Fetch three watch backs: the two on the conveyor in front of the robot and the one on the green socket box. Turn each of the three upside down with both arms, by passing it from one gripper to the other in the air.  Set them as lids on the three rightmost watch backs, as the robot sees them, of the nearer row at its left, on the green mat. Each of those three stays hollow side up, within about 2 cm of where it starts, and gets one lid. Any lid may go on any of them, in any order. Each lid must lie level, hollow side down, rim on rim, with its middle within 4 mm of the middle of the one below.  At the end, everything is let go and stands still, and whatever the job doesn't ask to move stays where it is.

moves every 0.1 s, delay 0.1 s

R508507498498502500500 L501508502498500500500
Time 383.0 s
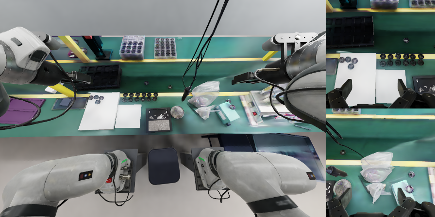C566 R589583319499589545600499503089e580533169 L411583318499588548600500502089e433531169

R516515497496503501500 L503516505496500500500
R527526495493505501493 L505527510494500500495
R532530496492506501493 L506531513493500500495
R535532495491506501490 L507535513493500500493
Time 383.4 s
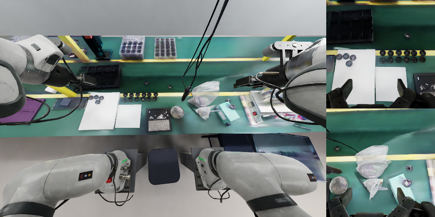C566 R597591317500592539600501497085e578530173 L412591320499591541600500502086e432526175

R535531495492506501500 L506533513493500500500
R534530495492506501491 L507533512493500499494
R534530495492506501500 L506533512492500499500
R534532495491506502492 L507533513493500500494
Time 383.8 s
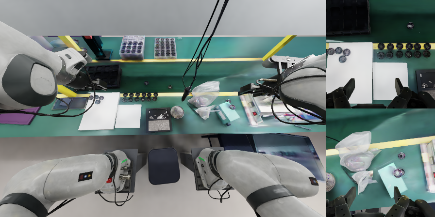C566 R611604314502596527599502488075e577521183 L414606325500595530600500501079e430515190

R534532496491507501500 L507532513493499500500
R531534499492506501493 L506532512493499500494
R528536501492506501500 L506533513492500500500
R523540504493505501495 L506533514492500500494
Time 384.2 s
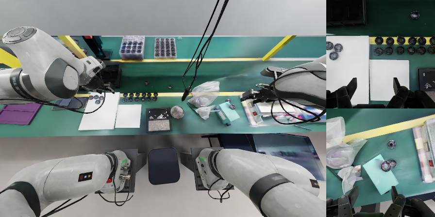C566 R624619312501599514597502478067e579511200 L417620329500598519600500502072e428507208

R520541507493505501500 L506533513493500500500
R512543512494505501500 L505532513493500500495
R508543515494504501500 L505533512493500500500
R502537516496503500500 L505528512493500500500
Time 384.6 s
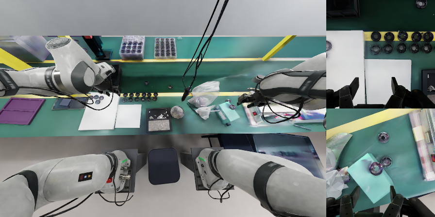C566 R631636315500600504596501470063e585505223 L419635333500600508600500502066e427504229

R500530513498503501500 L504523510495500500500
R499518509 L502514507497500500500
R500513506499500500500 L501510504498500500500
R500506503 L501504503
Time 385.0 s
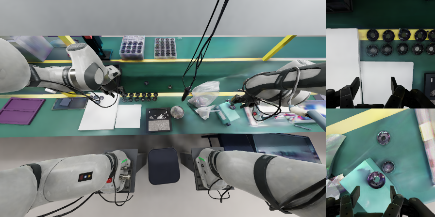C566 R631647319500600500595501468063e588505240 L421644336501600501600499502065e425505242

R499502501
hold
hold
hold
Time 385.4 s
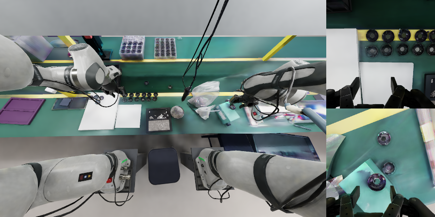C566 R631648320500600500595500468063e588505242 L421644337501600500600499502065e425505244

hold
R501507501
R503514503500501501500
R503518504500501501495
R503516504500500500495
R500509503
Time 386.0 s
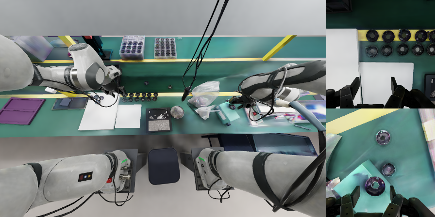C566 R632654320499600499594501467060e588506247 L421644337500600500600500502065e425505244

R500506501
R500504501
R500503501
R500502501500500500467
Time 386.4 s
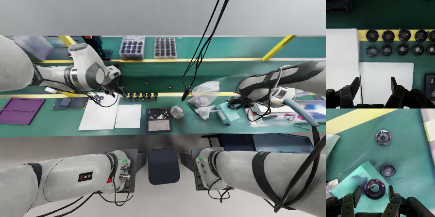C566 R632655320499600499594500467058e588507250 L421644337500600500600500502065e425505244

R500501501500500500467
R500501501500500500470
R500502501500500500479
R500502501500500500483
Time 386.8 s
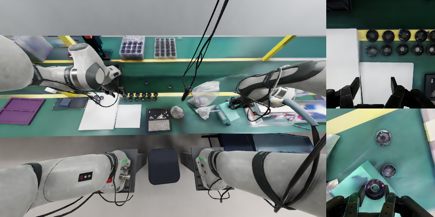C566 R632656321499600499594500467042e588507250 L421644337500600500600500502065e425505244

R500502501500500500483
R500501500500500500483
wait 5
R501491499 L501499498500500497500
R502480498 L503499496499500493500
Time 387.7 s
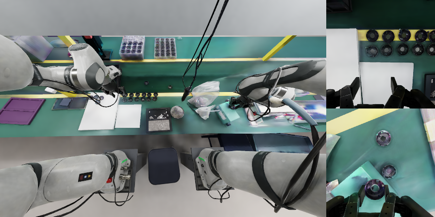C566 R632655321499600500594501467042e588507249 L421644337501600500600499502065e425505244

R490467493497504506490 L505498492499501488500
R478462488495509513490 L506497491499502486500
R466471488493512518490 L508496491500502485500
R461482488492514519490 L508496492500501484500
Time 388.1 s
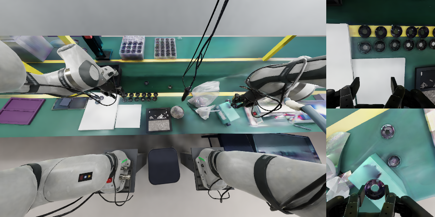C566 R625644318487599495590510458042e588505239 L423643334517599498599483501065e424505242

R453490486492514520490 L508497493499501484500
R450489487493514520490 L506497493499502485500
R443491485493513519490 L506497494499502485500
R438493484493512518490 L506498493500501485500
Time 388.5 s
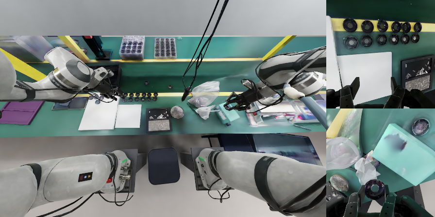C566 R605639312457590490573528438042e588505236 L426642330538592496592462499065e422505242

R434498485493512516490 L506497493500501485500
R435500487494511514490 L506497493500501485500
R434503489494510512490 L506497494499501485500
R434504490493510510490 L505497494499501485500
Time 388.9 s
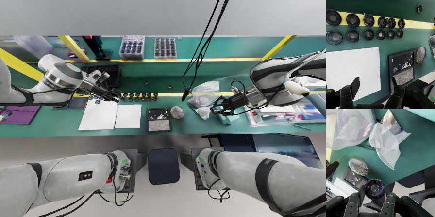C566 R578639306436576490554535423042e587505233 L429640326557582494582443498065e420506245

R435505491493510509490 L506497494500501485500
R435505492494509509490 L505497494500501485500
R434506492494509509490 L505497494500501485500
R434508493493509509490 L505497495499501485500
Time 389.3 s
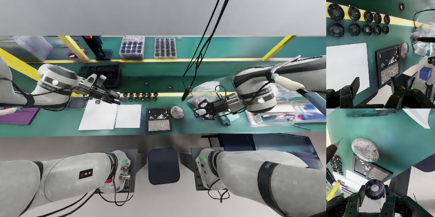C566 R550642302424565492537533413042e585505234 L432639322573568492568426498065e417507251

R435509493493509508490 L505497494499501485500
R435509494494508508490 L505497493500501485500
R434507494494508509490 L504497494500501486500
R434507495493509509490 L504497494500501486500
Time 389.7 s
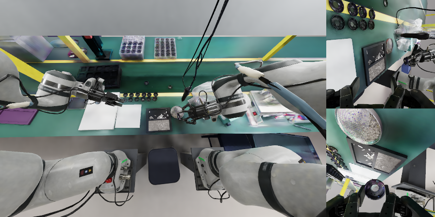C566 R522645298416554496521526406042e579505243 L435637318586550489550413498065e413511259

R434504498494509510490 L505497495500501485500
R433500501494508511490 L504497495500500485500
R433496505494508512490 L504497494499500485500
R433494508494507513490 L504496494499501486500
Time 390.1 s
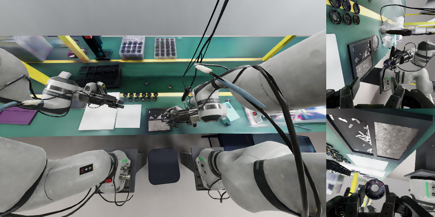C566 R495647296409541502506518402042e567508254 L437635315595530487530405499065e408516268

R433489511495507514490 L505497494500501486500
R434486514495507515490 L505498495500501485500
R437482518495507516490 L503498495500500487500
R438479521495506517490 L502499497500500490500
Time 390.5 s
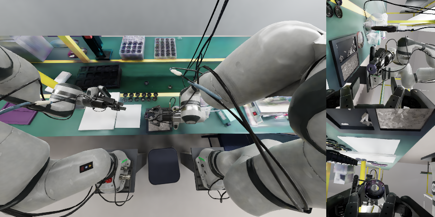C566 R467643301403522509493509401042e555514264 L440634311598509485509400501065e403522276

R449479521496505515490 L502498499500500494500
R459481518497503512490 L501499500501500495500
R474484513499502509490 L500501501
R482488510500502506490 L499502502
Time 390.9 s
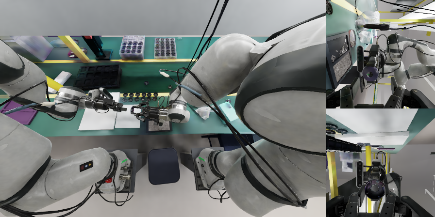C566 R448636308401504515485501401042e547521271 L440633310599500484500400501065e401526280

R492494504500501503490 L499501502
R497494501 L499501502
R500495501
R500495501
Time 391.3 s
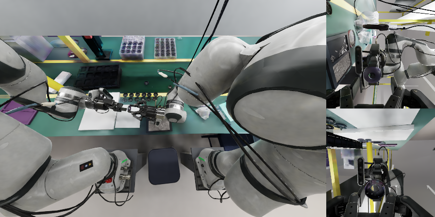C566 R445635310401501516484500401042e545522272 L440633310599500484500400500065e400527280

R500495501
R500495501
R500496501
R500497500
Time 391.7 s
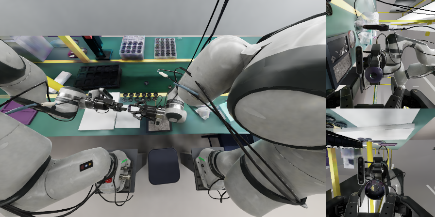C566 R445634310401500516484500401042e545522272 L440633310599500484500400500065e400527280

hold
hold
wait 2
L510501499499500500492
L520502499499499500492
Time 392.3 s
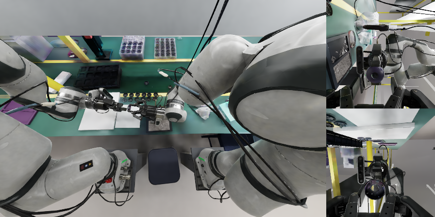C566 R445633310401500516484500401042e546522272 L440633310599500484500400500064e400527280

L521502498500499500493
L514501498
L504499499
hold
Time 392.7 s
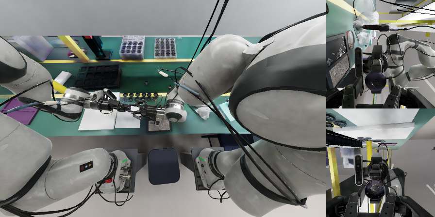C566 R445633310401500516484500401042e546522272 L447634310599499485499400500057e402526280

L501500500500500501469
L501500500500500501469
L501499499500500500472
L501500499500500500481
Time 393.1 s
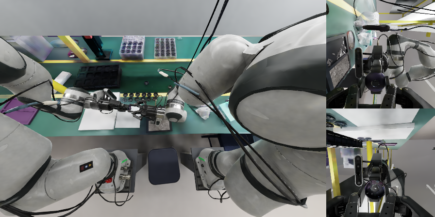C566 R445634310401500516484500401042e546522272 L447634310599500485500400500043e402526280

L501500499500500500483
L501500500500500500483
L501500500500500500483
hold
R499500501500500500520
R499500501500500500520
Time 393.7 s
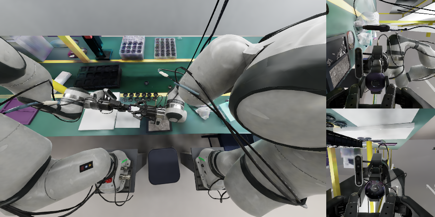C566 R445634310401500516484500401042e546522272 L447634310599500485500400500042e402526280

R499500500500500500520
R501502499499500500512
R507502498 L498500500
R511501498
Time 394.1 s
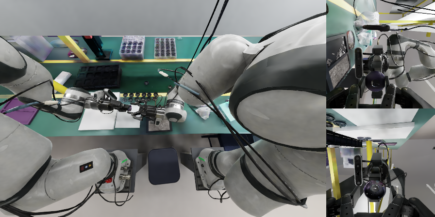C566 R445633310401500516484500401062e546522272 L448634310599500485500400500042e403525280

R516500497 L500503506495499504490
R516499496 L501506511491497508490
R512499496 L504510520487495514490
R508499497 L506512523484493518490
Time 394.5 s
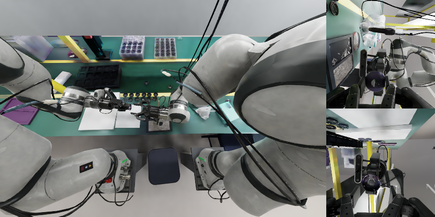C566 R450634309401500516484499401062e547521272 L447636313599507488508401510042e404524278

R504499499 L507514525484492520490
R502499500 L508514524484492520490
L509516522485492520490
L510516523486492521490
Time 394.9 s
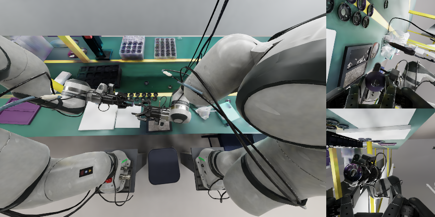C566 R451634308401500516484499401062e548521271 L450642324594533494533413535042e412517272

L511516521488493522490
L511516520489493522490
L513517518490493523490
L514518517491493524490
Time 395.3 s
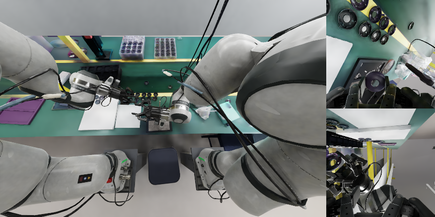C566 R451634308401500516484499401062e548520271 L454649333579561495553435554042e420513266

L516517516493494525490
L516517515495494525490
L517518514497495526490
L518518512498496526490
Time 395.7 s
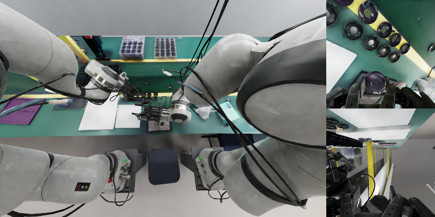C566 R451634308401500516484499401062e548520271 L461656340552585495567463565042e429512264

L520519510499497527490
L520518509501498527490
L517514507502499523490
L513512506503500519490
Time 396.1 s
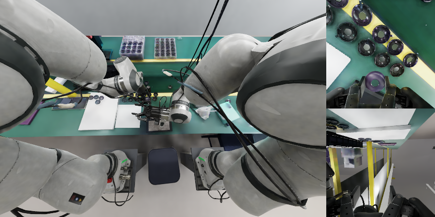C566 R451634308401500516484499401062e548520271 L470664343518598497573489567042e439514267

L505508504502500513490
L505506503502500509490
L501502501501500504490
hold
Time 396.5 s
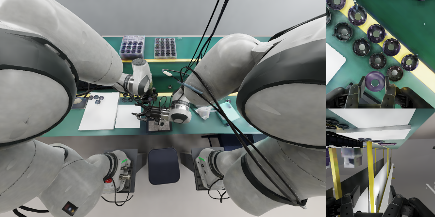C566 R451634308401500516484499401062e548520271 L474667344501600500575499567042e446517268

hold
hold
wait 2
L496505506
L492509512
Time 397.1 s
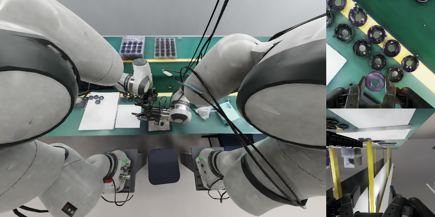C566 R451634308401500516484499401062e548520271 L473667345500600500575500567042e446517269

L490516517
L492518517
L497515510
L499511504
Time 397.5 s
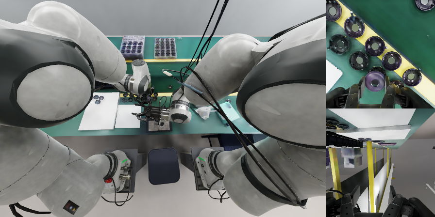C566 R451634308401500516484499401062e548520271 L469673350500600500575500567042e448521274

L501504500
L501502501
hold
hold
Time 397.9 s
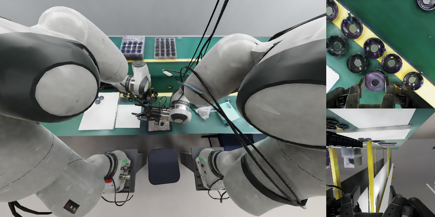C566 R451634308401500516484499401062e548520271 L469675351500600500575500567042e448522276

L501502501
L501504502500499500490
L501505502
L501504501
L501503500
L501504500
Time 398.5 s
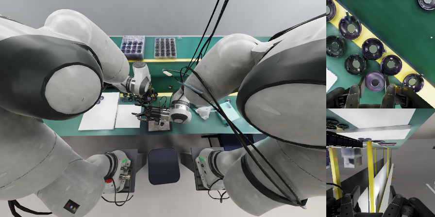C566 R451634308401500516484499401062e548520271 L469676351500600500574500567042e449523277

L500506500
L500500500
hold
L500499499
hold
L500499499500500500514
L500499500500500500512
L500499500500500500512
hold
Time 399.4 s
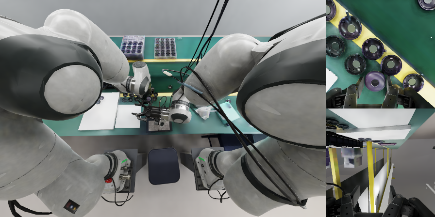C566 R451634308401500516484499401062e548520271 L470676351500600500574500567052e449523276

L500492499
L500485499
L511477507
L522476514
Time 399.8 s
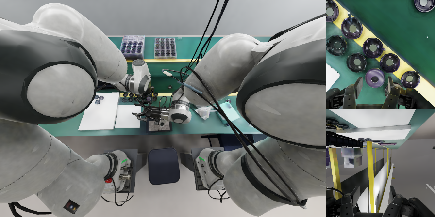C566 R451634308401500516484499401062e548520271 L470671351500600500574500567054e448522275

L540490526500498501500
L548504532499497501500
L553514537499498501504
L553510537500498500500
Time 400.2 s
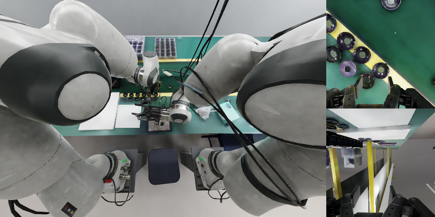C566 R451634308401500516484499401062e548520271 L487668362500600500573500569055e454526277

L552505536500498500505
L552506535499497500500
L546508531
L537506526
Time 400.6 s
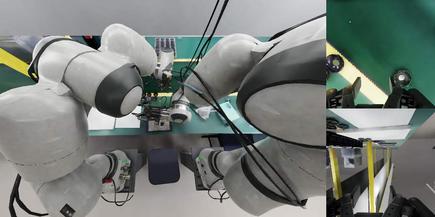C566 R451634308401500516484499401062e548520271 L509671376500600500570500571060e463540285

L523503517
L516502512500499501500
L507501505
L502500502
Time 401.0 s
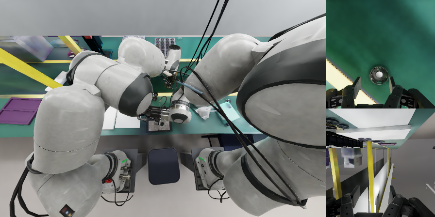C566 R451634308401500516484499401062e548520271 L519673382500600500570500572060e467550289

hold
hold
hold
hold
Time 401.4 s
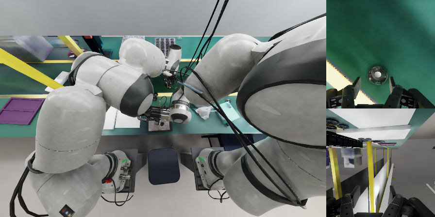C566 R451634308401500516484499401062e548520271 L519673383500600500570500572060e468551290

L501508502
L501516504
L502517505
L501511504
L501501501
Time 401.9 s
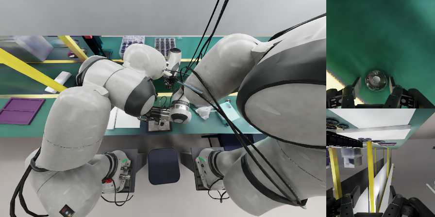C566 R451634308401500516484499401062e548520271 L519678383499600500570501572060e469555291

hold
L501500500500499499465
L501501500500499499465
L501501500500500499468
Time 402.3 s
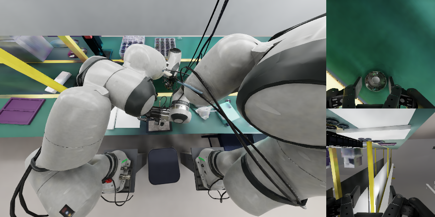C566 R451634308401500516484499401062e548520271 L519678384499600500569501572052e469555291

L500501500500500499478
L500501500500500499482
L500501500500500500482
L500501500500500500482
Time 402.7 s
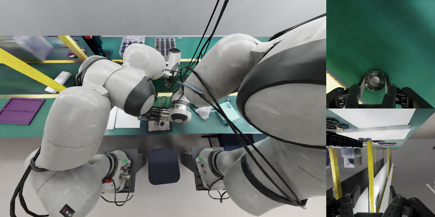C566 R451634308401500516484499401062e548520271 L519678384500600500569500572043e468555291

hold
L500492500
L500482500
L487471494502503494490
L472467487504506488490
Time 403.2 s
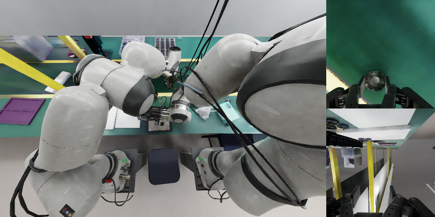C566 R451634308401500516484499401062e548520271 L519674384501600501570498571043e466551290

L457477480506509481490
L454485478507510478490
L457489477507510477490
L461487477507510479490
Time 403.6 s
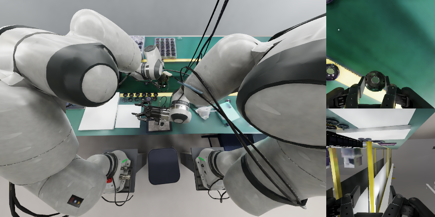C566 R451634308401500516484499401062e548520271 L502665377528596507575474561043e448532286

L478489485505507486490
L480490484505506487490
L490493489503505491490
L474489483504505486490
